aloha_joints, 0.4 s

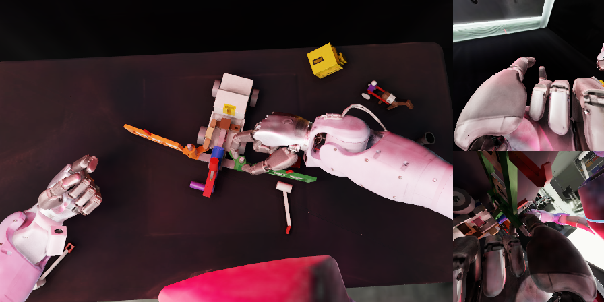R joints 76 -47 -13 87 -76 -6 24, 386 -25 114, -33 69 -65, -90 -43 -1, 18, tips -49 -75 197, -46 -101 197, -28 -75 101, -8 -76 93, 11 -84 84. L joints 29 -63 28 77 9 59 15, 377 270 232, 3 -62 79, 55 -65 -53, 18, tips -46 82 193, -44 107 192, -28 79 97, -7 80 91, 12 87 82. Camera 240 24 946, 20 -2 -98, -11 -99 0
[0.514, -1.100, 0.495, 1.349, 0.156, 1.023, 0.261, 0.18, -0.046, 0.082, 0.193, -0.044, 0.107, 0.192, -0.028, 0.079, 0.097, -0.007, 0.080, 0.091, 0.012, 0.087, 0.082, 1.323, -0.815, -0.228, 1.524, -1.332, -0.102, 0.420, 0.19, -0.049, -0.075, 0.197, -0.046, -0.101, 0.197, -0.028, -0.075, 0.101, -0.008, -0.076, 0.093, 0.011, -0.084, 0.084]

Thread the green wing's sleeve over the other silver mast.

[0.514, -1.100, 0.495, 1.349, 0.156, 1.023, 0.261, 0.21, -0.045, 0.082, 0.193, -0.044, 0.106, 0.191, -0.028, 0.079, 0.096, -0.007, 0.080, 0.091, 0.012, 0.087, 0.082, 1.313, -0.806, -0.231, 1.507, -1.335, -0.111, 0.429, 0.00, -0.049, -0.075, 0.197, -0.046, -0.101, 0.197, -0.028, -0.075, 0.101, -0.008, -0.076, 0.093, 0.011, -0.084, 0.084]
